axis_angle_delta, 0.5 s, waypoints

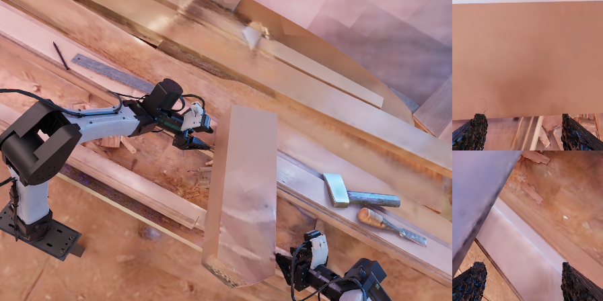R 211 -303 160, 30 61 -73, 66 -69 -30, 57. L 409 26 148, 24 -90 -37, -96 -27 2, 56. Camera -1 -4 932, 46 -4 -89, 41 -88 25

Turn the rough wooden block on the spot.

right position: -0.3 1.2 1.4; rotation: 0.81 -0.58 -0.05 5.1; gripper: 5.8
left position: 0.3 -0.2 -0.1; rotation: -0.70 -0.34 -0.63 0.4
